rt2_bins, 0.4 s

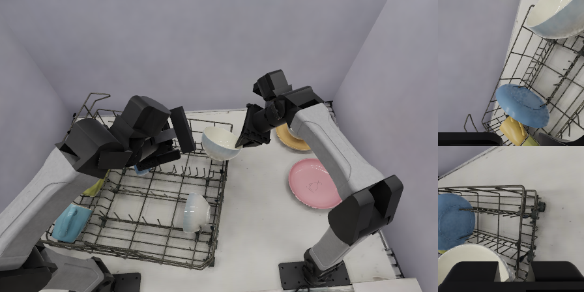R 314 -102 239, 31 48 -82, -10 -84 -54, 5. L 282 146 336, 72 -11 -69, -69 -25 -68, 74. Camera -105 -21 844, 57 -3 -82, -6 -100 0

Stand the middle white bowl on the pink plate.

0 118 92 133 115 125 105 255 141 146 128 110 133 149 0
